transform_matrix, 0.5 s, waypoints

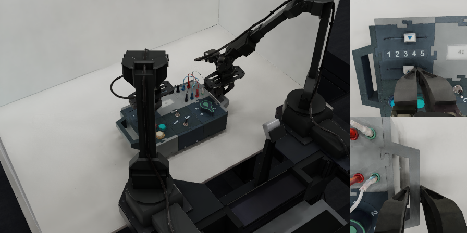R 266 -159 86, 22 -1 -98, -5 -100 0, 14. L 306 111 105, 18 0 -98, -4 -100 -1, 0. Camera -583 597 1072, 60 -39 -70, -55 -83 0
right matrix: 0.975 -0.046 0.217 0.266 -0.044 -0.999 -0.014 -0.159 0.218 0.004 -0.976 0.086; gripper: 0.014
left matrix: 0.983 -0.045 0.179 0.306 -0.046 -0.999 0.002 0.111 0.178 -0.010 -0.984 0.105; gripper: 0.000

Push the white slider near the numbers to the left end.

right matrix: 0.978 -0.048 0.202 0.261 -0.046 -0.999 -0.016 -0.160 0.202 0.007 -0.979 0.079; gripper: 0.000
left matrix: 0.983 -0.034 0.180 0.308 -0.036 -0.999 0.006 0.158 0.180 -0.012 -0.984 0.105
